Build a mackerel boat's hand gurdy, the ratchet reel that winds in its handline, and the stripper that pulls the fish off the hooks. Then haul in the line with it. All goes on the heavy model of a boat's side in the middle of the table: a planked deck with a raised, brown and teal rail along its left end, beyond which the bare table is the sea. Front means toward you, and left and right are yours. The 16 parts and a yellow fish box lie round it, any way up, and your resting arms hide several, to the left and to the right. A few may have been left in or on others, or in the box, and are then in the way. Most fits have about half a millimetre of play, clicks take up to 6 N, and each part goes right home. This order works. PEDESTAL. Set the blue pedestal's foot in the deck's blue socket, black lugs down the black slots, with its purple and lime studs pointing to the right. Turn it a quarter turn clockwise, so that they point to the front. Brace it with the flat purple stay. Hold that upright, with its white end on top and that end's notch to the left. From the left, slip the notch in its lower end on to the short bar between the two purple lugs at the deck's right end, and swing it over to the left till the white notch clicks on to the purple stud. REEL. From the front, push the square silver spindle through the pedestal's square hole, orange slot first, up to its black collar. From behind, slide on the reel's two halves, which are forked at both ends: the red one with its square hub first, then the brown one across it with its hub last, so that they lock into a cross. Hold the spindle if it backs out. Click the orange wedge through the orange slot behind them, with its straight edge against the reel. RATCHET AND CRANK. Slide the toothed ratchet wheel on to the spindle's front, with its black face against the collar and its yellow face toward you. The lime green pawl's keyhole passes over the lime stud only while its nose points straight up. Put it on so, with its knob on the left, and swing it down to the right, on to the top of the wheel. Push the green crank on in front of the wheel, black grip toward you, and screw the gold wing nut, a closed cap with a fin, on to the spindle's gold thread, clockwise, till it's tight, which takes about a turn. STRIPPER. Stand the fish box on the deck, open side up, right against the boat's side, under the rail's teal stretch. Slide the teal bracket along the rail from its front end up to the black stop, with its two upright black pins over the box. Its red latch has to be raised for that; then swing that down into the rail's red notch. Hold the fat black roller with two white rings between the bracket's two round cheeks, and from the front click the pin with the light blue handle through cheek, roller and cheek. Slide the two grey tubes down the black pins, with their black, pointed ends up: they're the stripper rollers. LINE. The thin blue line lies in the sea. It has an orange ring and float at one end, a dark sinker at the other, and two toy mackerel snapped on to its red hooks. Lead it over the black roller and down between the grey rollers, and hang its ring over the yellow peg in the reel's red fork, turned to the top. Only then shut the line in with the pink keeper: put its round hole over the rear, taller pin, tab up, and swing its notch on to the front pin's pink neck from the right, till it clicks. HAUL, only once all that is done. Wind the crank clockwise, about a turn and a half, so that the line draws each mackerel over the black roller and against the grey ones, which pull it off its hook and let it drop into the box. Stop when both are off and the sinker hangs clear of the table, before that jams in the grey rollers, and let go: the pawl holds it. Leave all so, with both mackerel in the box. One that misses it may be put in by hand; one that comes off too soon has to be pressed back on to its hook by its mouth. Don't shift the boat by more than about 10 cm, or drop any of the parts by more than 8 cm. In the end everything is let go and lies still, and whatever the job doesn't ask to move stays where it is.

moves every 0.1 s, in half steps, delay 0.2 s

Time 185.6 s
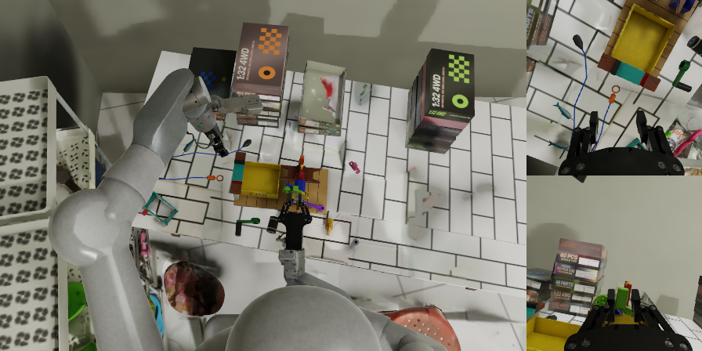C568 R525772347500456590598481490019e589770251 L477759378522597507532500405045e436681300

R442530477482482498520
R430520489479478497513
R441508496485480496508
R441508496486480498513e494504487
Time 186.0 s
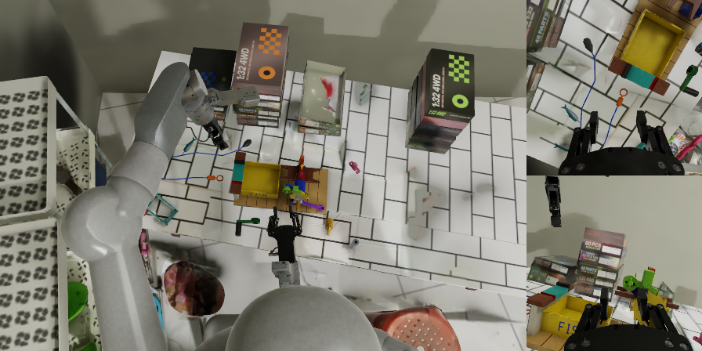C568 R516778341489466593598478504037e588772244 L477759381523597508534500406045e440684301

R435512499483478496512e490504489
R443510498486482498508
R443508498485482496500
R431510497481478496500
